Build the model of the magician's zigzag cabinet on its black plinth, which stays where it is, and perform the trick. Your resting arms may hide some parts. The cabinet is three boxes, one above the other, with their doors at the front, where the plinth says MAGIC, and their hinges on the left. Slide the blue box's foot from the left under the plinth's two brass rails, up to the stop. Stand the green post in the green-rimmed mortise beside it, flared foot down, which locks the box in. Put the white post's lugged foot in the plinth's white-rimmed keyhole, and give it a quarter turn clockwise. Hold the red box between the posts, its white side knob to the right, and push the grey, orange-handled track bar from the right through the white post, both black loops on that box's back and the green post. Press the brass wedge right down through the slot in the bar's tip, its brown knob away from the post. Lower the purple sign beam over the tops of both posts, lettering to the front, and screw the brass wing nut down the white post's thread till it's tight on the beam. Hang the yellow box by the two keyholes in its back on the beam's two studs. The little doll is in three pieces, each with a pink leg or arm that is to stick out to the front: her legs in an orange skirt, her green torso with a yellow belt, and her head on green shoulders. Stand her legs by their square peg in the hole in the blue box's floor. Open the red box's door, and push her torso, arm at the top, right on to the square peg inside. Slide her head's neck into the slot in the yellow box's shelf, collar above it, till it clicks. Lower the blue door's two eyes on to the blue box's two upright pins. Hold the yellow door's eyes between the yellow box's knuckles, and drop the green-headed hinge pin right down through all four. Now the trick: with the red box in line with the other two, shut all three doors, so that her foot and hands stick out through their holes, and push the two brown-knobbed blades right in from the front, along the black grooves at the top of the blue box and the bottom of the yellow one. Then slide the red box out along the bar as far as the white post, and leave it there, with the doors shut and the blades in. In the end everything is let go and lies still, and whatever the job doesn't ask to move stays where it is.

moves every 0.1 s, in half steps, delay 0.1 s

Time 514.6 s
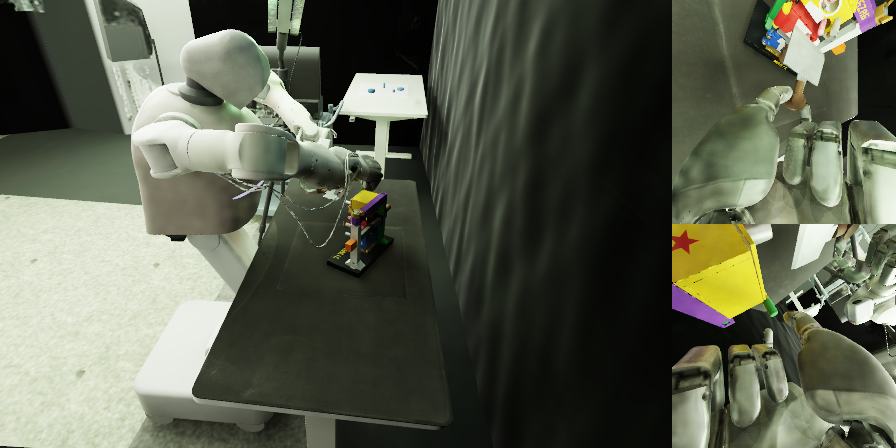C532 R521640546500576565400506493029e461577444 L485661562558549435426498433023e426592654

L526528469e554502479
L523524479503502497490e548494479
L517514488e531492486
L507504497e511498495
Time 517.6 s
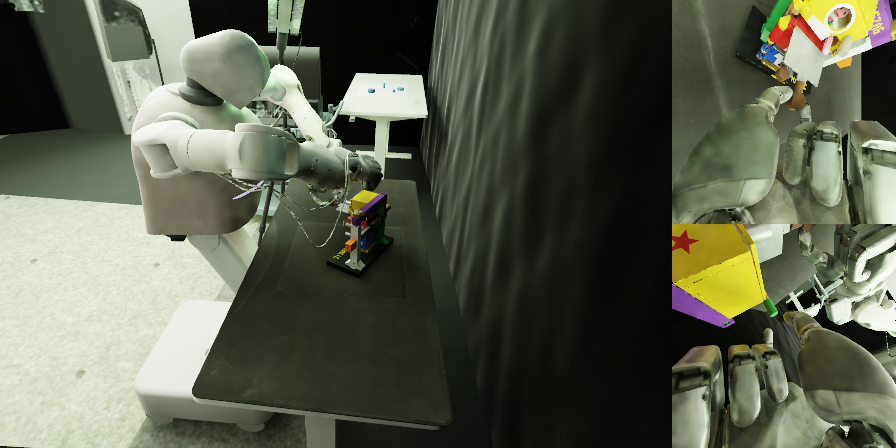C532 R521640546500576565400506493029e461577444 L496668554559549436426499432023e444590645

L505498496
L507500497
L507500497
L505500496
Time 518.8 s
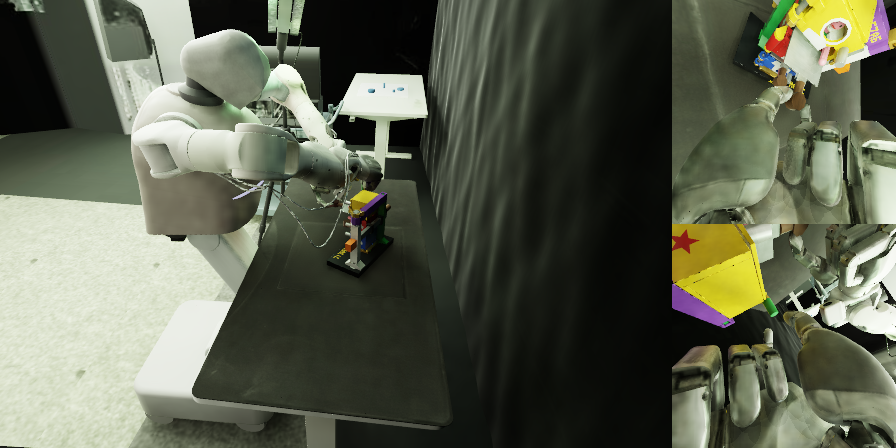C532 R521640546500576565400506493029e461577444 L500667551559549436426499432023e447589643

L505500498
L505500496
L505498496
L505498496
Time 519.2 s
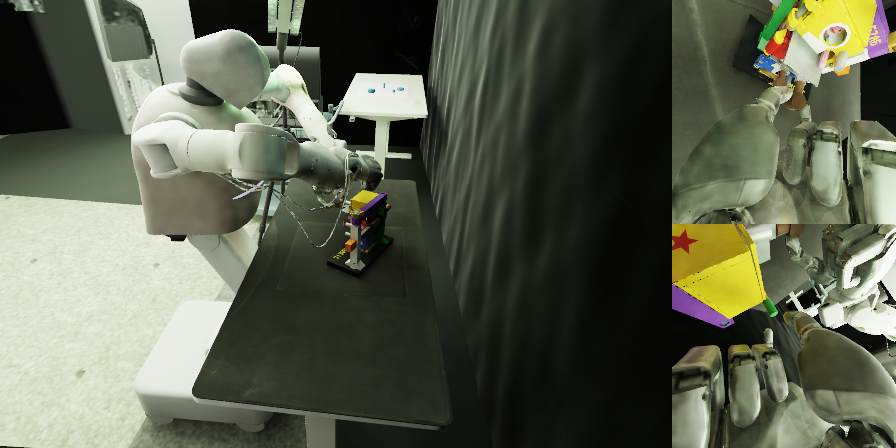C532 R521640546500576565400506493029e461577444 L501667551559549436427499432023e448589642

L507500495
L505500496
L503500497
L505500496e510490493
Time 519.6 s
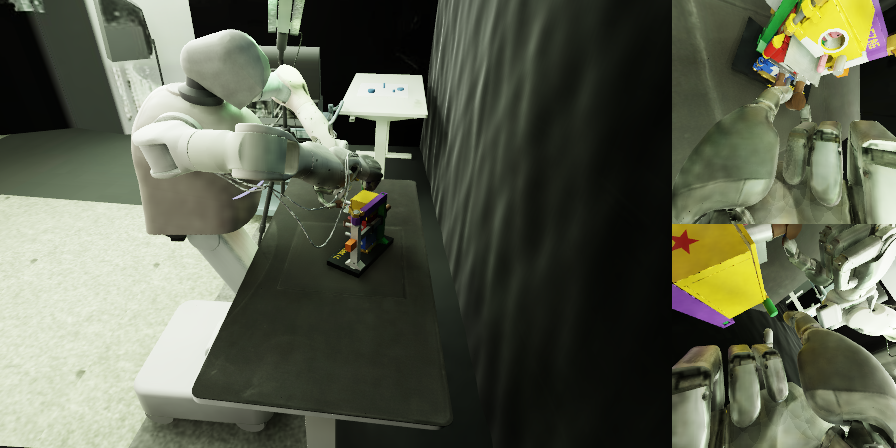C532 R521640546500576565400506493029e461577444 L502667550559549436427499432023e449589641

L505500496e509490492
L507500495
L507500495
L505500496
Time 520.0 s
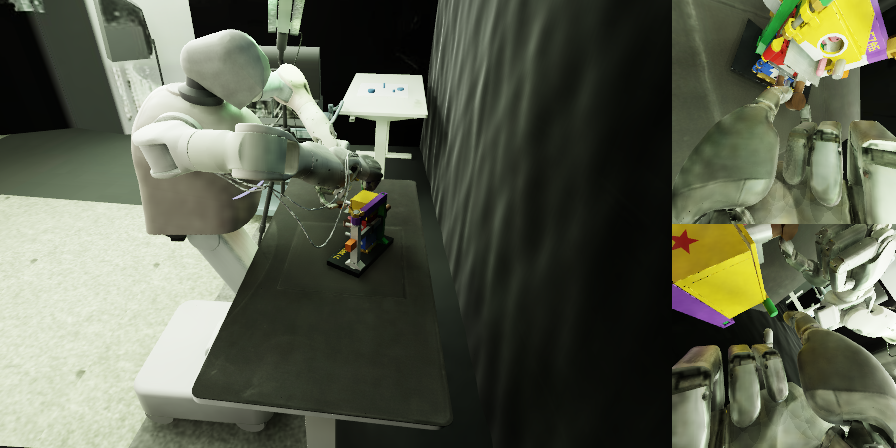C532 R521640546500576565400506493029e461577444 L503667549559549436426499432023e451588640

L505500496
L505500496
L505500496
L505500496
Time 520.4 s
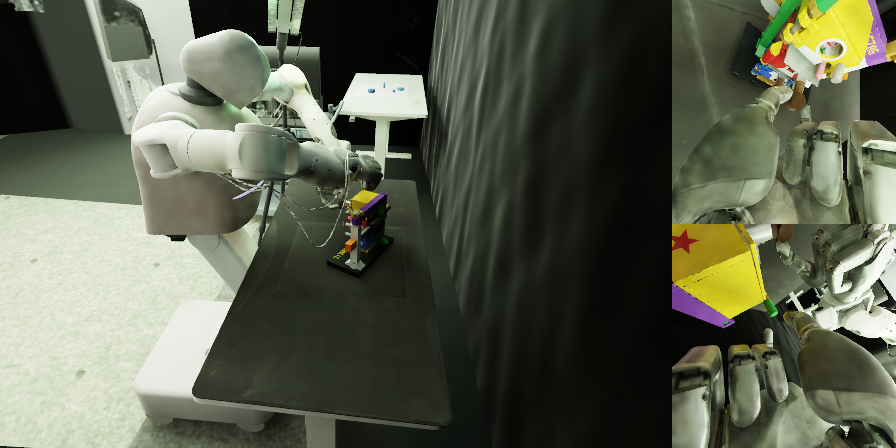C532 R521640546500576565400506493029e461577444 L505667548559549436427499432023e452588639

L505500496
L505500496
L505500496
L505500496
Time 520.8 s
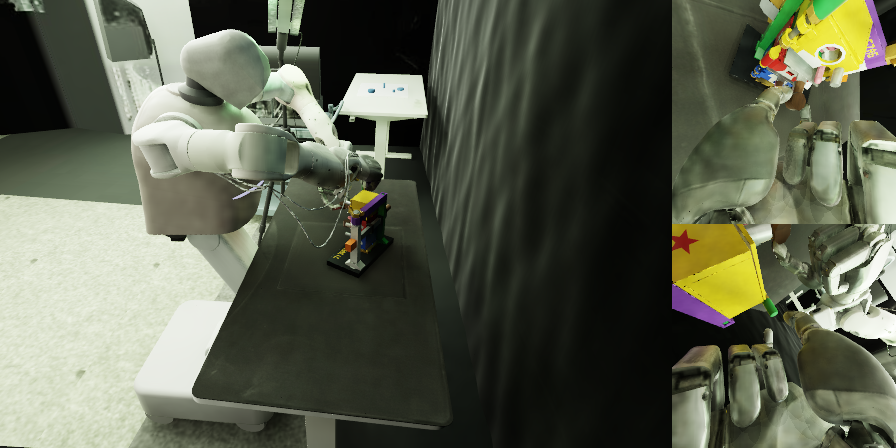C532 R521640546500576565400506493029e461577444 L506667547559549436427499432023e453588638

L505500496
L503500497
L503500497
L505500496
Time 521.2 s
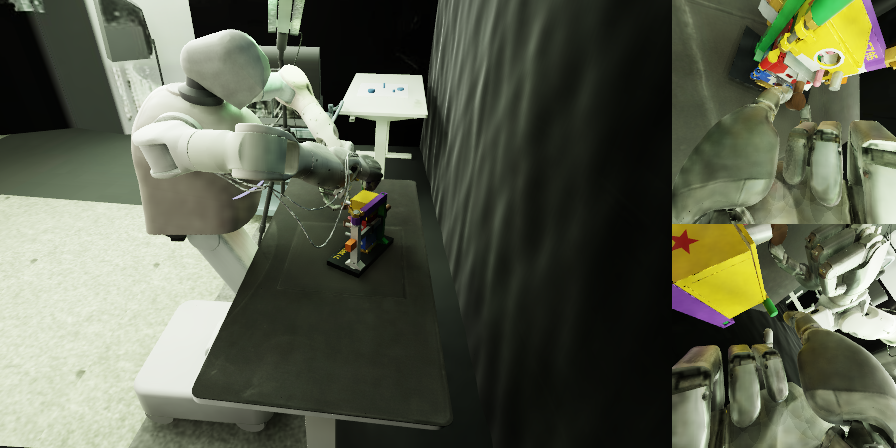C532 R521640546500576565400506493029e461577444 L507667547559549436427500432023e454588638

L505498496
L505498496
L507500495
L505500496
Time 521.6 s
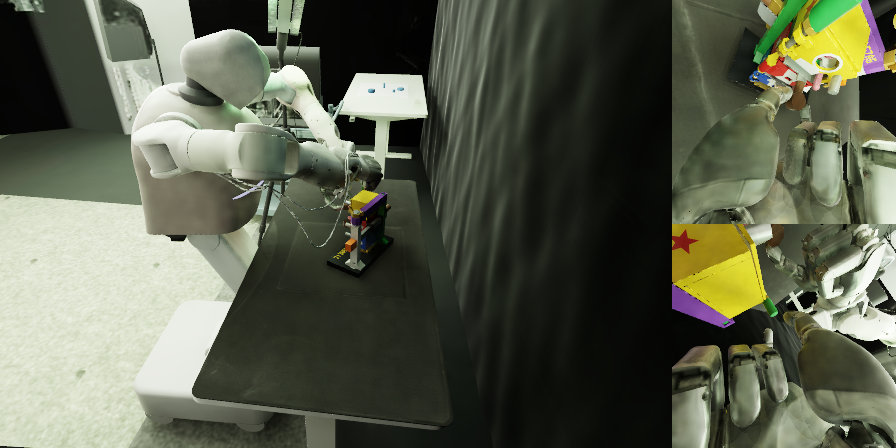C532 R521640546500576565400506493029e461577444 L508667546559549436427499432023e455588637

L505500496
L505500496
L505500496
L505500496
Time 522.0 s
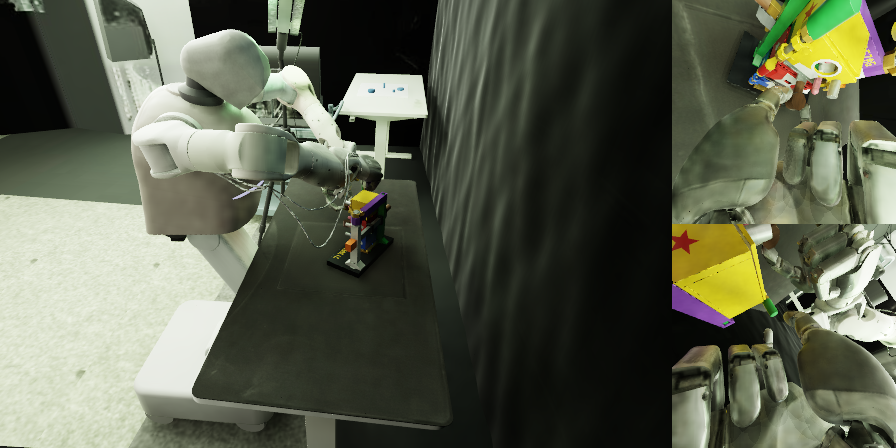C532 R521640546500576565400506493029e461577444 L509667545559549436426500432023e455588636

hold
hold
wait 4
L500500500500500500520
L500500500500500500520
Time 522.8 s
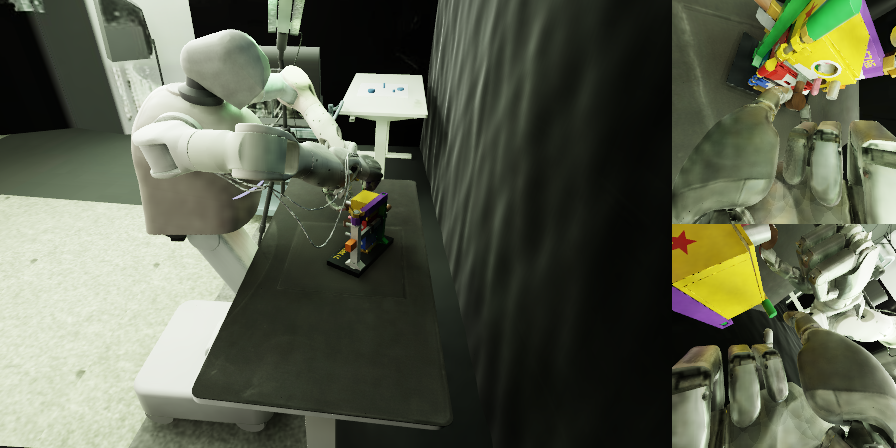C532 R521640546500576565400506493029e461577444 L510667545559549436426499432023e456588635

L500500500500500500516
hold
hold
hold
